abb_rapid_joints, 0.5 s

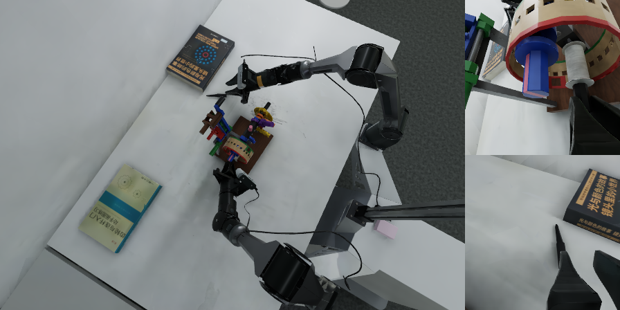R joints 5 130 -80 -50 -22 34, 578 -182 50, 78 35 -52, 45 -89 9, 31. L joints -5 121 -58 77 -51 15, 418 86 52, 41 -79 -46, -71 5 -71, 15. Camera 321 237 876, 13 -22 -97, -87 -49 0
T_ROB_R: MoveAbsJ [5.0,129.5,-79.9,-50.5,-21.6,34.0], vmax, fine, tool0;
T_ROB_R: g_MoveTo 31.1;
T_ROB_L: MoveAbsJ [-4.6,121.3,-58.2,77.5,-51.0,14.7], vmax, fine, tool0;
T_ROB_L: g_MoveTo 14.6;

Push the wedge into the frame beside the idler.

T_ROB_R: MoveAbsJ [6.7,131.1,-80.3,-43.4,-21.9,28.1], vmax, fine, tool0;
T_ROB_R: g_MoveTo 32.2;
T_ROB_L: g_MoveTo 0.0;
